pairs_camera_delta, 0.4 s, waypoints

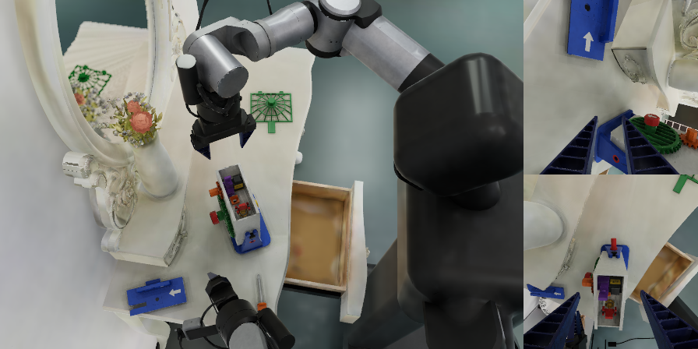R -86 -58 1002, -4 45 89, 91 -35 22, 80. L -122 260 1043, -46 -25 85, -30 -86 -41, 33. Camera 1124, 0 -49 -87

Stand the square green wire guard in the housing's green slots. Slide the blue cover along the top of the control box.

R: position x=+13 y=-148 z=+55 rotation rx=+3.6 ry=-5.2 rz=-5.3 | L: position x=-42 y=-12 z=-12 rotation rx=-26.5 ry=-6.2 rz=+2.6 grip=-1
